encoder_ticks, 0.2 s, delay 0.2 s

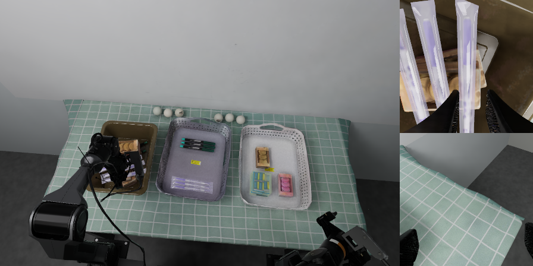R joints -61 24 -17 14 34 -13, 118 -445 183, 51 -64 -57, -78 -62 -1, 100. L joints 1 92 -56 -2 62 69, 260 291 99, -2 -1 -100, -94 -34 2, 25. Camera -30 0 980, 49 2 -87, 8 -100 2
1359,2322,1859,2205,2430,1903,100,2060,3097,1413,2025,2758,2835,25

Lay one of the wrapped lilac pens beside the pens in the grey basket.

1359,2322,1859,2205,2430,1903,100,2053,3122,1425,2028,2713,2829,24
